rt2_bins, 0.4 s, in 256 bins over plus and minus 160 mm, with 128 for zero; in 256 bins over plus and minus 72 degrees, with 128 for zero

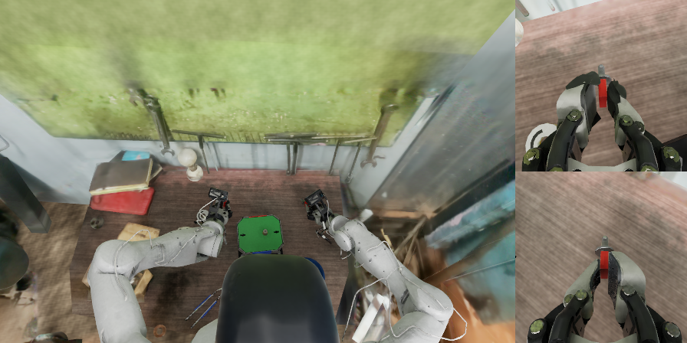R 567 -210 52, 68 49 -54, 59 -81 1, 8. L 565 133 62, 84 -17 -52, -22 -97 -5, 8. Camera 78 20 1211, 49 -1 -87, 1 -100 2

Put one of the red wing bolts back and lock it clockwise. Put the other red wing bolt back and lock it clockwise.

0 119 124 143 116 138 137 255 107 116 161 144 145 112 255
